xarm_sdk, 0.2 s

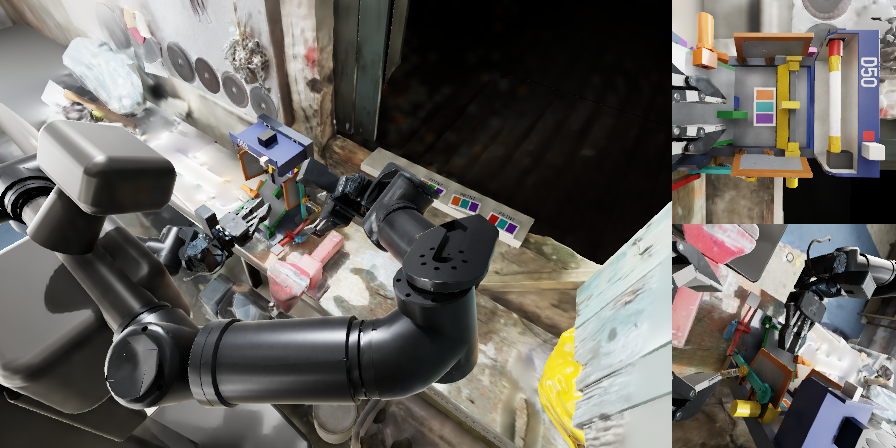R 405 -63 183, -7 69 -72, 90 36 25, 83. L 387 120 96, 100 0 9, 0 -100 1, 23. Camera 12 -461 824, 48 41 -77, 65 -76 0
right.set_servo_cartesian([405.4, -62.6, 183.1, 160.9, -39.9, 124.1])
right.set_gripper_position(661)
left.set_servo_cartesian([387.0, 119.8, 96.5, 3.7, -84.6, 176.2])
left.set_gripper_position(180)

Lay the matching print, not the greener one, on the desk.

right.set_servo_cartesian([425.8, -88.1, 199.3, 156.3, -44.0, 119.0])
right.set_gripper_position(672)
left.set_servo_cartesian([387.1, 119.9, 96.4, 4.4, -84.6, 175.5])
left.set_gripper_position(185)
